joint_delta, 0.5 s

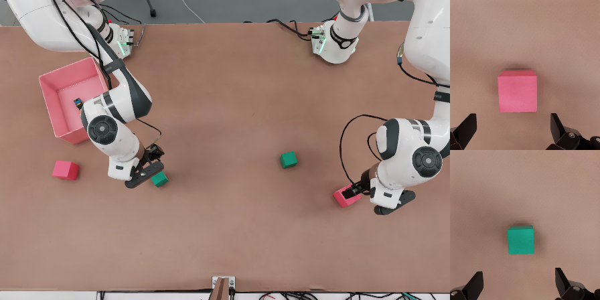R joints 13 29 12 -103 -6 130 -6, 590 -261 137, -1 1 -100, 56 -83 -1, 89. L joints -2 33 -4 -97 1 129 -32, 667 474 117, -1 -3 -100, 46 -89 2, 89. Camera 855 32 1062, -33 -2 -94, 0 100 -2

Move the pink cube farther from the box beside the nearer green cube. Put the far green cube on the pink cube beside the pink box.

R515568492532475538515500 L491526509519513512486500
